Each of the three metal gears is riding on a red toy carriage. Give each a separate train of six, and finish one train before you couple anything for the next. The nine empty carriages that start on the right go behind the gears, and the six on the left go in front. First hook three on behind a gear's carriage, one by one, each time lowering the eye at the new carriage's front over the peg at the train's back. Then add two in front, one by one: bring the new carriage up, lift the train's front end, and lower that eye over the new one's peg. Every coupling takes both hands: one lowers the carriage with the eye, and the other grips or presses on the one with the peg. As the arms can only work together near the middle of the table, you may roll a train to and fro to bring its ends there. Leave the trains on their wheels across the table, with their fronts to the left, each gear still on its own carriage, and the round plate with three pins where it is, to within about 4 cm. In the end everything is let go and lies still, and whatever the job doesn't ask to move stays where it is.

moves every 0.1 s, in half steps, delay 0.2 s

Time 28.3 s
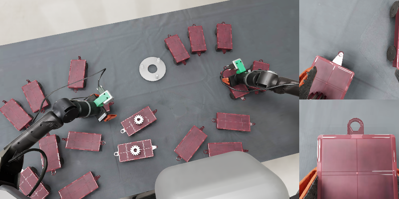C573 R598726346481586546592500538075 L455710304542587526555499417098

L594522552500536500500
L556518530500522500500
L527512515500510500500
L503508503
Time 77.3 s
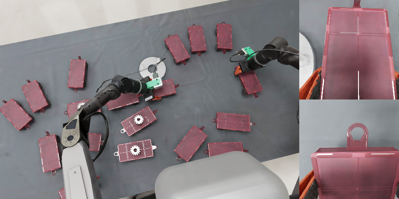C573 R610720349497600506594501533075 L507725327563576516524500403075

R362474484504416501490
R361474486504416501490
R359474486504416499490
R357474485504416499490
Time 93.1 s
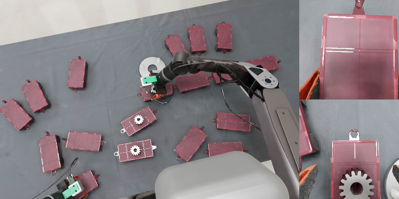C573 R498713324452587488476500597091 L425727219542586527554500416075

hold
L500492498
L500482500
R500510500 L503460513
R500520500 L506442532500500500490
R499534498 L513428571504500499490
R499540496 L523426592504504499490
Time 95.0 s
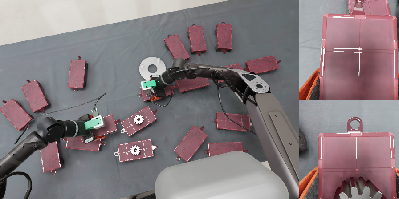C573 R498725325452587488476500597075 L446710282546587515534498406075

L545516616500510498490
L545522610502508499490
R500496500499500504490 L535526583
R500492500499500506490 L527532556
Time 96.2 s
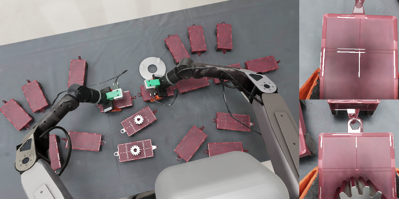C573 R498721323440578483475501597075 L459727313548587511524499403075

R498494508 L517488513
R498494508503500497490 L514488512
R496492509 L506488510
R494490507 L500490508
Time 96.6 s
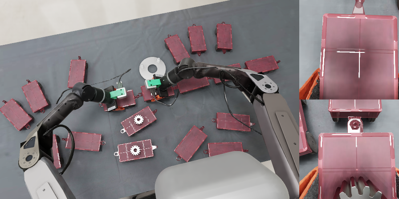C573 R498721323440578483475502597075 L463727314548587511524499403075

R492488506 L496488507
R494488507 L497488505
R494488509 L496488507
R494490507 L494488507
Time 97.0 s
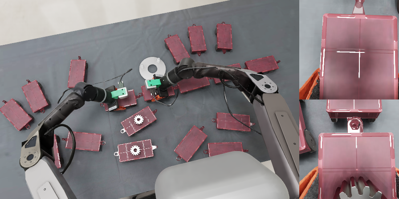C573 R499722323441579484476502597075 L464727314548587511524499403075

R497492503 L496490507
R500496502 L497494503
L498496501
L498496501
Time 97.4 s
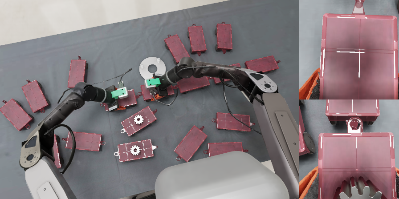C573 R498721324441579484475501597075 L464727315548587511524499403075

L500496502
L500496502
L500496502
L499498504
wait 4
R500502500500500502490 L500498502
L499498504
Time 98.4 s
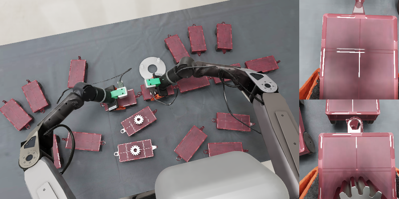C573 R498720324441579484475501597075 L464726315548587512525499403075

R500506500 L501500504
R500510498501500494490 L501500502
R500512498502500490490 L504500501
R498512493502498492490
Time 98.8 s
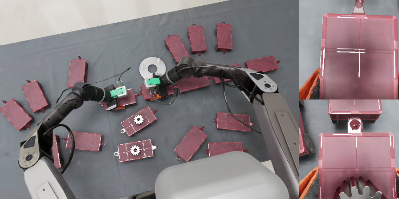C573 R498720324440578484475500597075 L463726315548587512526499403075

R493508494501498496490
R495510495501498494490
R498512493502500490490
R496508493502498492490
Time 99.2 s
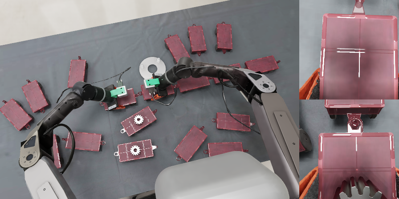C573 R498722325444582486476500597075 L464726316548587512526499403075

R498506493
R499506494 L504500501
R499506494 L504500501
R499506496
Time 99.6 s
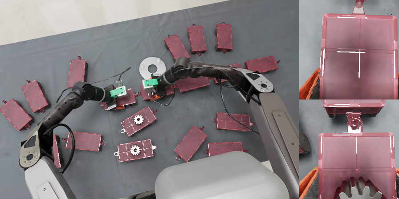C573 R498722325446583487476500597075 L463726315548587512526499403075

R499506496
R499504496
R499502496
hold
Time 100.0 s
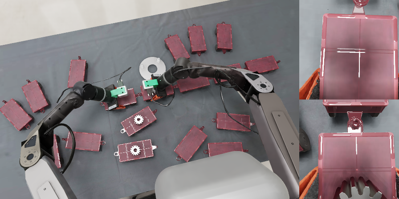C573 R498723325447584487476500597075 L464726316548587512525499403075

hold
R500506500499500496490 L500502498
R502510500500500490490 L502506499
R499510498502500492490 L502508499
R497508497 L500512498
R498506500 L502508499
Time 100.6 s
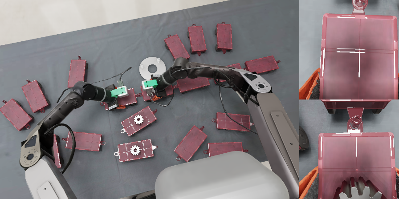C573 R498724325450586487476501597075 L464726316548587512525499403075

R500504498 L502506499
R500504498 L502504499498502500524
R500504498 L502504499498502500524
R504504499 L503494497498500500517
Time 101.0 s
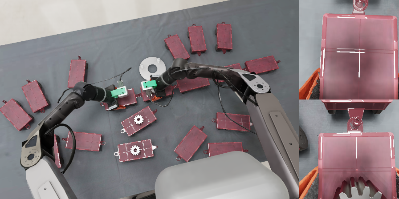C573 R498725324451586488475500597075 L464727316548587512525500403078

R508504500 L503484497
R520504503 L494468499500498500500
R530504505 L484458500500494500500
R549504512 L451460498500480500500
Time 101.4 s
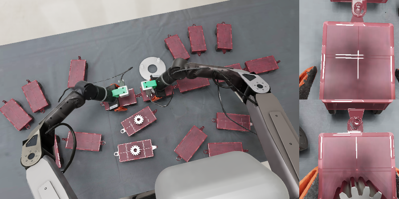C573 R498725324451586487475500597075 L465725316549586512525500403098

R564504518 L426464498500466500500
R567504523 L385480498500448500500
R564504524499506498490 L359490502502436499500
R547504518 L344500499502430499500
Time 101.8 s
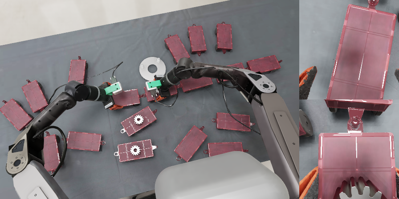C573 R504725325451586486473500596075 L457717316547586520542499409098

R536504513 L340502496502428500500
R522502510500502498516 L343506492502428500500
R517500506500502498516 L347508493502430500500
R513490505500502498512 L347506493502430500500
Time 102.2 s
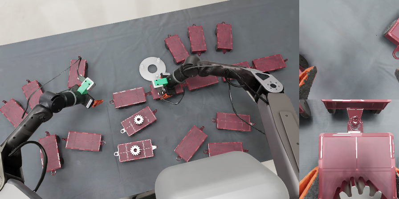C573 R510725327451586487475500597076 L428715319532585543581499441098

R512484503 L345506495502428500500
R509468504 L345506495501428502500
R509454504 L347506493501428502500
R490446500499502504500 L355506493501432502500
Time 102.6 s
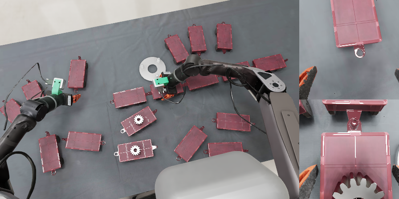C573 R510723327451586487475500597090 L403715319510583554599499483098

R472446497498502508500 L359506494500434502500
R434460484496500517500 L387506497500446502500
R399472475496500526500 L419506503500458502500
R370496460493498529500 L456506504500476502500
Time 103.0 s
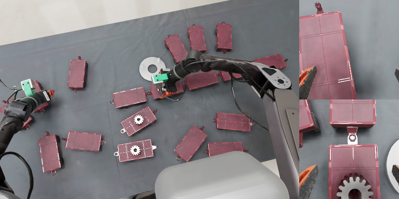C573 R507713327447584486476501597090 L369716318479582553592498539098

R360516451490498531500 L479502503498488501500
R377530449489498526500 L494502501
R398534452491498520500
R438530466493498513500
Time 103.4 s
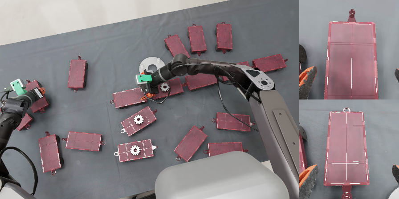C573 R483710323431571485477498597090 L361716319470582549585499552098

R466524477495498505500
R488516489 L497500497
R497510495
R501508496
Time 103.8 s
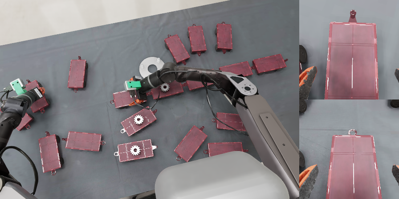C573 R472714318426565481475500597090 L361716319470582549585500553098

R502508499
R502508499
R502504499
hold
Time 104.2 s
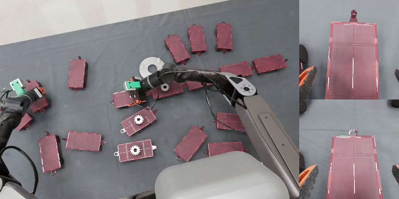C573 R472714317426565481475500597090 L361716319470582548585500553098

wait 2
R498508500 L500508500500500500492
R496514499 L500514498500500500492
R489526493500502500500 L501528496500502500495
R482534489 L499538494
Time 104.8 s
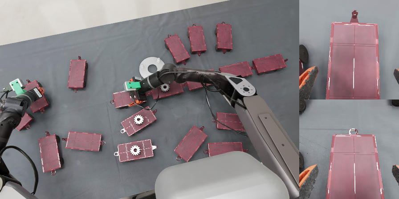C573 R472715317426565481476500597090 L360716319470582548584500554095

R485540486 L499546489
R488540489 L502544492
R494532492 L502534499
R496522493 L504528499
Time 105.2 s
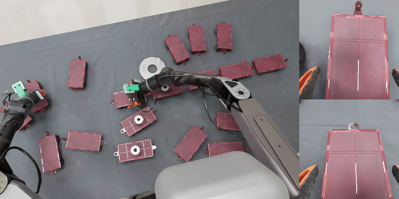C573 R470722317426565482477500597090 L359722318470582549584499554090

R495510495500500500491 L504516501500500500490
R497504497500500500491 L502508499500500500490
R498500500500500500475 L502506499500502500475
R498500500500500500480 L500506498500502500480
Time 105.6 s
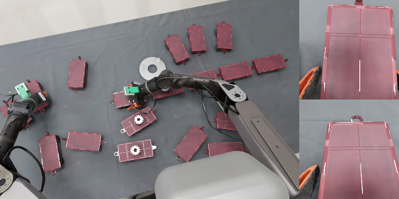C573 R469725316426565482477500597084 L360726318470582548584500554084

R499500498500500500488 L501506496500500500487
R499500498500500500488 L501506496500500500487
R499500498500500500488 L499506496500500500487
L501506496
